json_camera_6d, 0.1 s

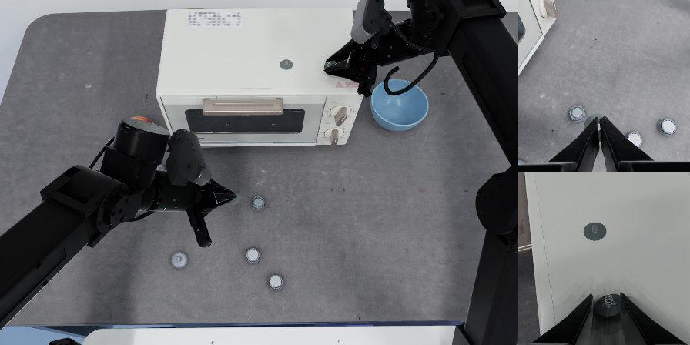R 130 -188 720, -73 10 68, 29 -86 43, 22. L -50 37 662, 71 9 70, 34 83 -45, 3. Camera 779, -1 -44 -90
{"right": {"position": [0.130, -0.188, 0.720], "rotation": [-0.625, -0.507, -0.594, 0.288, -0.857, 0.428], "gripper": 0.022}, "left": {"position": [-0.050, 0.037, 0.662], "rotation": [0.617, -0.558, -0.554, 0.345, 0.825, -0.448], "gripper": 0.003}}

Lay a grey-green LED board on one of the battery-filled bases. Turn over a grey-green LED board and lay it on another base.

{"right": {"position": [0.130, -0.188, 0.720], "rotation": [-0.625, -0.506, -0.594, 0.288, -0.857, 0.428], "gripper": 0.018}, "left": {"position": [-0.041, 0.085, 0.681], "rotation": [0.597, -0.572, -0.563, 0.385, 0.820, -0.424], "gripper": 0.000}}
